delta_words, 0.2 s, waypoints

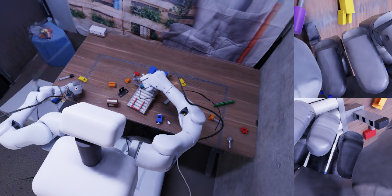R -58 1086 782, -69 70 20, -71 -61 -35, 67, tips -58 -126 242, -56 -208 241, -19 -135 144, 4 -133 146, 21 -137 140. L -522 1207 792, -42 61 67, 84 -1 54, 27, tips -80 148 216, -81 186 217, -35 142 114, -14 142 110, 7 145 107. Camera 1221, 0 86 51, 100 0 0

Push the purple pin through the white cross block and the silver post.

R right 0 tipaway 0 close 1t500500500i500499500m500500500 L down 3 tipaway 0 close 1
